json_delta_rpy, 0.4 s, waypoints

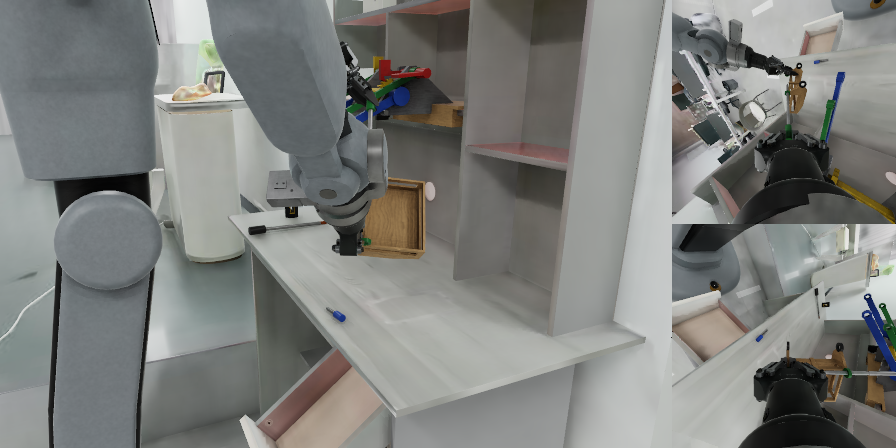R 363 -181 139, 43 66 -62, 30 54 78, 6. L 444 -73 360, 44 -59 -67, 14 79 -60, 15. Camera 25 -881 410, 38 88 -28, 92 -40 0

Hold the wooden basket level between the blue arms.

{"right": {"position": {"x": 0.2, "y": 0.1, "z": 0.2}, "grip": 0.00}, "left": {"position": {"x": 23.9, "y": 40.7, "z": 58.4}, "rotation": {"roll": 0.1, "pitch": -0.1, "yaw": 0.2}, "grip": 0.00}}
